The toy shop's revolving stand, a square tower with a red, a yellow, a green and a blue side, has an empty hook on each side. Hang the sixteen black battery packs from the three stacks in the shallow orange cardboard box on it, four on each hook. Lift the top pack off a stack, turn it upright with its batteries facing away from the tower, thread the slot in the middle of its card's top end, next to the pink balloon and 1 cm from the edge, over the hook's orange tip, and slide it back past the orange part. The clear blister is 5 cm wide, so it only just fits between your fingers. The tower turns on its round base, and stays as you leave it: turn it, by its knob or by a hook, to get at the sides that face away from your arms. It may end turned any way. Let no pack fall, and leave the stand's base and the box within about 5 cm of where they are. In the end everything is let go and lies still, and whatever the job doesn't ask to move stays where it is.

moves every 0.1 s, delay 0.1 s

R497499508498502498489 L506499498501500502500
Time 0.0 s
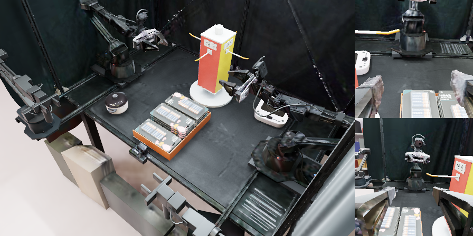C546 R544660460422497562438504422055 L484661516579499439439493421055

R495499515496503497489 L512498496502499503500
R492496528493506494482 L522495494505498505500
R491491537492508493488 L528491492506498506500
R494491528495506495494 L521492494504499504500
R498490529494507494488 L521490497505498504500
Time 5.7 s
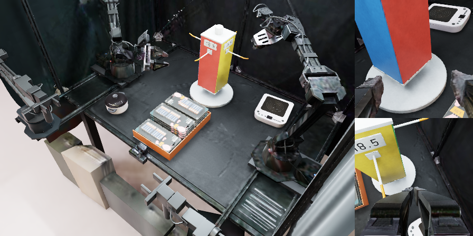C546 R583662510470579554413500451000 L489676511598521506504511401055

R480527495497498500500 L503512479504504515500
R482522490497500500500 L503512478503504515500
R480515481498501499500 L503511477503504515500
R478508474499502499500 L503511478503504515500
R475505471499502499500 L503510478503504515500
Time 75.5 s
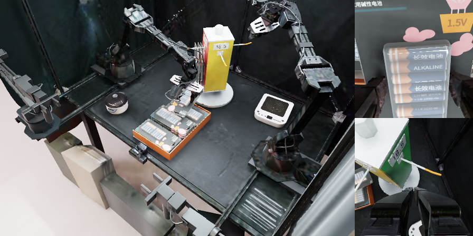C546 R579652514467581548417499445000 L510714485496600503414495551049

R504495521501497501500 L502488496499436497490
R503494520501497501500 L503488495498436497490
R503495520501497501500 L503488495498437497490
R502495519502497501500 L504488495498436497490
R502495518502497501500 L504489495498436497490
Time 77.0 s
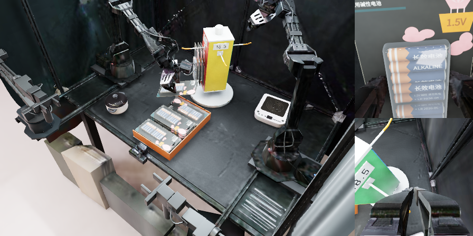C546 R582657540460581543425498434000 L500704497541591503476514404049

R500496506502498500500 L485482514495495478490
R500495505502497500500 L486484515496495478490
R500495504502497500500 L488485515497495478490
R501494503 L490485515497495477490
R501494502 L492486515497496477490
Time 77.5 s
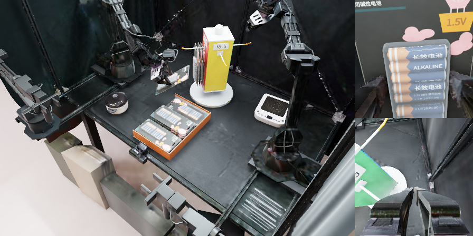C546 R582660544460581542427498432000 L493698504568574504492513401049

R501494501502498501500 L493487515497496477490
R500493500 L496488514498496477490
R500493500 L498489514498497477490
R500492500 L501490513499497477490
R500491500502498500500 L503489513499497477490
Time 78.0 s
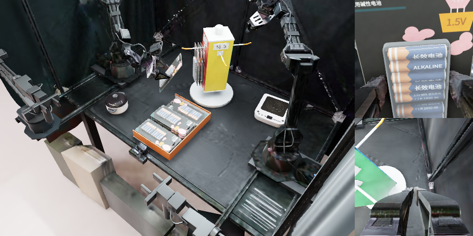C546 R582661545459581541428498431000 L491694512587548508505508400049

R501491500 L506490511501497476490
R501490499 L509491510502497476490
R500490499 L511491509502497477490
R500490499 L511492508502498478490
R500490498 L508495505502499484490
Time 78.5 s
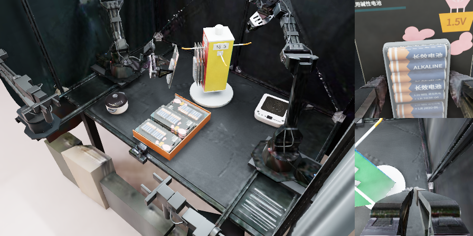C546 R582662546459582540428498430000 L493690517597520513513503401049

R500489498 L509497503502499490490
R500489498 L509498501501500494490
R500489498 L509499502501500496490
R500490498 L508499501501500496490
R500492498 L508499501500500496490
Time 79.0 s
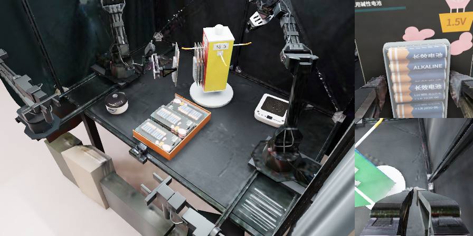C546 R582662546458581540429498430000 L498689519599505515515502401049

R500492498 L509499501500500496490
R500492498 L507499500501500497490
R500494498 L504499499
R500497499 L502499498
L501498497
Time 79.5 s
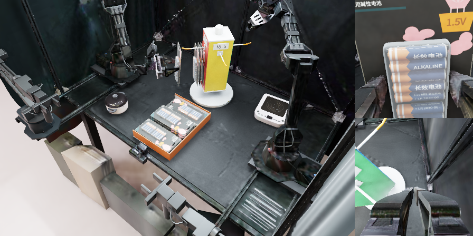C546 R582660546458581542429499430000 L500689520599502516516503401049

L501499498
L501499498
L500498498
L500498499
hold
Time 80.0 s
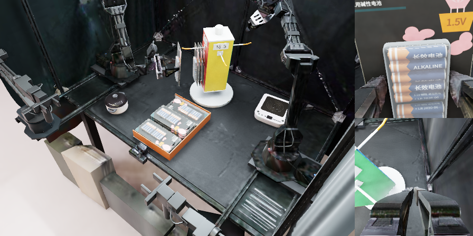C546 R582660546458581542429499430000 L500689520599501516516503401049

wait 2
L503500499500501499490
L506500499501501498490
L510501501
L512502503
L513503503
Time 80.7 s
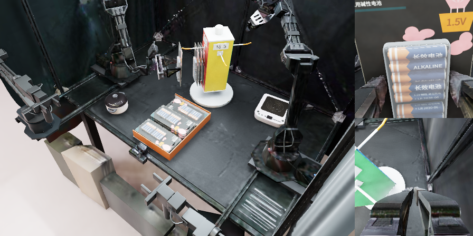C546 R582660546458581542429499430000 L503689520599499515515503401049

L513505502
L517505502
L519504503
L514502503
L512501503
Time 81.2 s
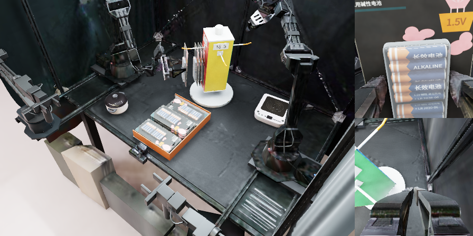C546 R582660546458581542429499430000 L509690521599499515515503401049

L512501502
L513501502
L511500502
L509501501
L509500501
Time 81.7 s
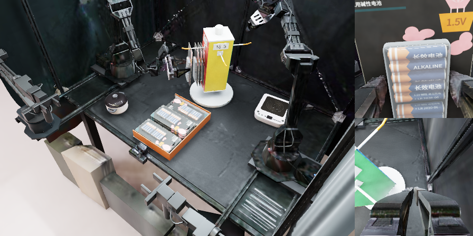C546 R582660546458581542429499430000 L514690521599499515515504401049

L509500502
L508500502
L505500502
L503500501
hold
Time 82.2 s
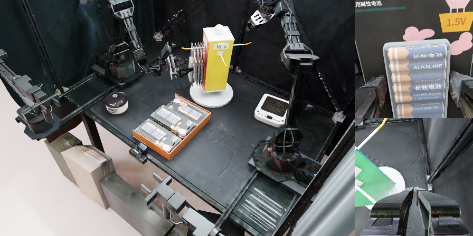C546 R582660546458581542429499430000 L517691522599499515515504401049

hold
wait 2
L500500500500500500514
L500500500499499500507
L500500500499499500505
hold
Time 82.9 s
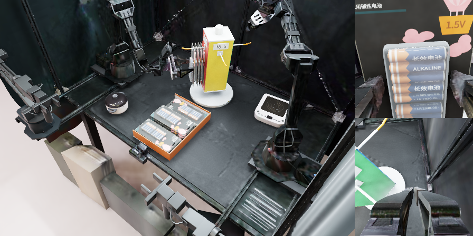C546 R582660546458581542429499430000 L517690522599499515515503401054

hold
hold
R498507497 L494500500
R496513494 L490500498
R492520490 L483500496
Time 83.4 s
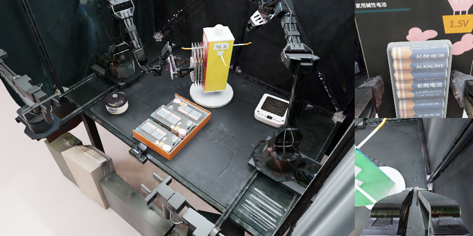C546 R583661545458581542428499430000 L517691522599499516516502401054

R490525489 L477501497
R489525486 L478501495502502504500
R488522485500500500500 L482502494503503508500
R494514478500503500500 L486504492504504512500
R499508472500506500500 L488505490505504514500
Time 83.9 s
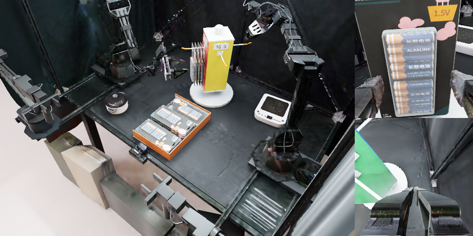C546 R582669540459580543427500432000 L510691519599504515514505401054

R502504466499507500500 L489506487504504515500
R501504465499508500500 L491505484503505514500
R498506463499507500500 L492504481503505514500
R496508463498507499500 L492503480503505514500
R492509464498506499500 L492503479502505514500
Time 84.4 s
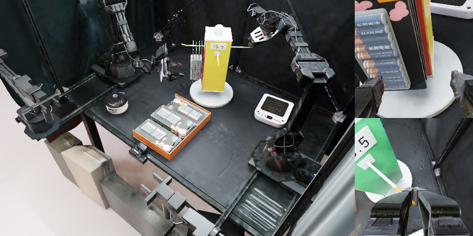C546 R583668525464579550419500441000 L506694514596525511507515401054

R490509464498506499500 L492503478502506514500
R486510465498505499500 L492504477502506514500
R484511466497504499500 L492503476502506514500
R481511468497503499500 L492504476501505514500
R478512470497503499500 L493503475501505514500
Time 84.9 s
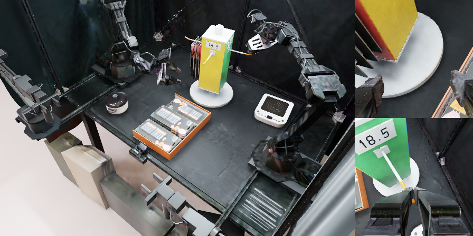C546 R579667510469579553413500450000 L503696506589545506497521402054

R475512472497502499500 L493504475502506514500
R474513473497501498500 L493506474502506514500
R472513476497500498500 L493507474502506514500
R472513479497500497500 L493507474502506514500
R473514484497500497500 L494506474502506514500
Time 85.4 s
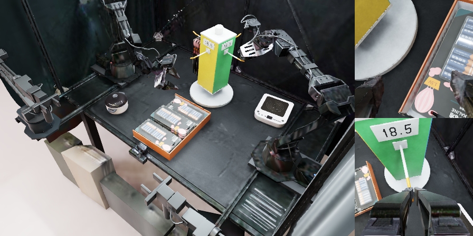C546 R569667498471578555411498455000 L501699497578563503485524404054

R474514486497499497500 L494506474501506513500
R477514490497499497500 L495505474501506513500
R478514492496499497500 L496505475501505513500
R480514494496499497500 L497505476501505514500
R481515495496499497500 L497505477501505514500
